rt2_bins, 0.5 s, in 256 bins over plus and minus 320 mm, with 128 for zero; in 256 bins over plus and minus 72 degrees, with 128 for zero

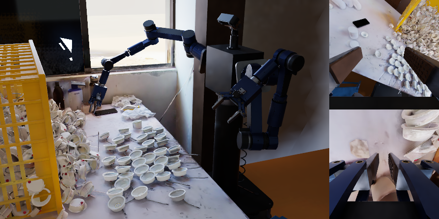R 653 -581 48, 39 0 -92, 92 1 39, 18. L 310 528 369, 76 0 -65, 34 -85 40, 75. Camera 933 1618 845, -32 -88 -34, -94 34 0

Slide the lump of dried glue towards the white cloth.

0 128 128 126 128 128 126 196 128 128 128 128 128 128 1
